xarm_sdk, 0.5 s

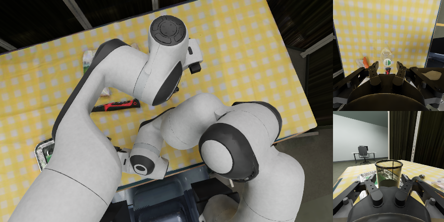R 368 214 74, 44 89 -10, 90 -44 -1, 77. L 523 -160 232, -1 0 -100, -100 -7 1, 58. Camera 324 -108 973, 13 -3 -99, -24 -97 0
right.set_servo_cartesian([367.8, 213.5, 73.8, -175.5, -84.5, 59.3])
right.set_gripper_position(770)
left.set_servo_cartesian([522.6, -159.7, 231.9, 179.5, 0.2, -85.8])
left.set_gripper_position(578)

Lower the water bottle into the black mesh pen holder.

right.set_servo_cartesian([367.6, 215.5, 62.3, -176.7, -84.7, 60.7])
right.set_gripper_position(546)
left.set_servo_cartesian([523.6, -160.8, 216.1, 179.5, 0.2, -85.9])
left.set_gripper_position(517)
